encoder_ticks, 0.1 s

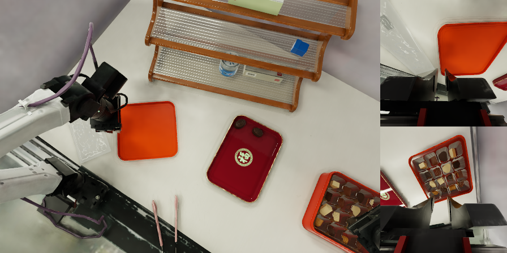R joints -14 83 63 -41 1 0, 310 -393 129, 45 -14 -88, -29 -96 0, 33. L joints -8 75 44 -51 -7 -39, 199 285 65, 16 9 -98, 58 -82 2, 20. Camera 150 -1 762, 24 14 -96, 53 -85 1
1887,2993,2759,1578,2059,2051,33,1954,2901,2549,1470,1969,1606,20

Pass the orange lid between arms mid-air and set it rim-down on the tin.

1888,2991,2764,1576,2060,2055,33,1957,2903,2541,1474,1946,1596,20
